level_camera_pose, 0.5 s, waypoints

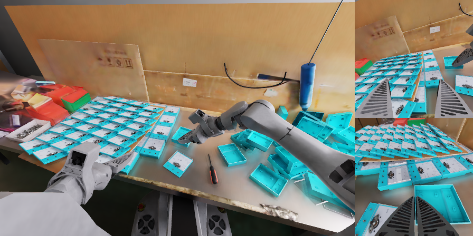R 18 522 524, -63 70 32, 45 -1 89, 3. L -219 383 344, 4 38 93, 95 27 -15, 119. Base. Camera 578, 0 59 81, 100 0 0
R504630381437570532545499589003 L445596336504538593595527485119 B500500500

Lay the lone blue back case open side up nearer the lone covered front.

R504634381437571532545499589000
